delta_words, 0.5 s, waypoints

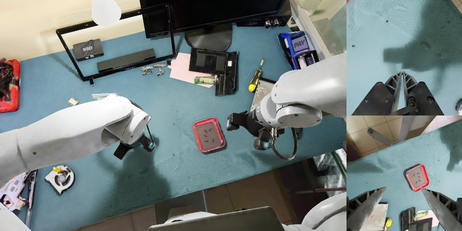R 195 714 165, -21 98 -3, -97 -20 16, 78. L -117 790 154, 0 100 0, -54 0 -84, 3. Camera 824, 0 96 29, 100 0 0

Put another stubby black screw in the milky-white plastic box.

R right 0 tipaway 0 open 1 L left 69 up 17 away 80 tipaway 12 cw 22 tipleft 3 close 3
